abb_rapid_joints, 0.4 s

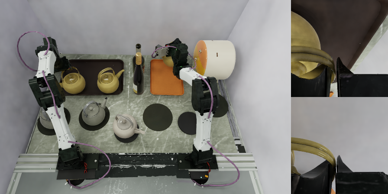R joints 11 127 92 33 1 -91, 651 -219 230, 99 16 -3, 3 1 100, 5. L joints 16 137 129 -62 0 -91, 532 430 97, 32 10 -94, 89 30 34, 7. Camera -171 -6 925, 52 -3 -85, -1 -100 3
T_ROB_R: MoveAbsJ [11.2,127.0,92.1,32.7,1.4,-90.6], vmax, fine, tool0;
T_ROB_R: g_MoveTo 5.1;
T_ROB_L: MoveAbsJ [15.7,137.1,128.6,-62.0,0.2,-91.4], vmax, fine, tool0;
T_ROB_L: g_MoveTo 7.2;

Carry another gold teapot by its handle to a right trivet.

T_ROB_R: MoveAbsJ [11.2,126.5,91.4,32.7,1.4,-90.8], vmax, fine, tool0;
T_ROB_R: g_MoveTo 0.0;
T_ROB_L: MoveAbsJ [15.7,136.6,128.4,-61.8,0.1,-91.4], vmax, fine, tool0;
T_ROB_L: g_MoveTo 0.0;
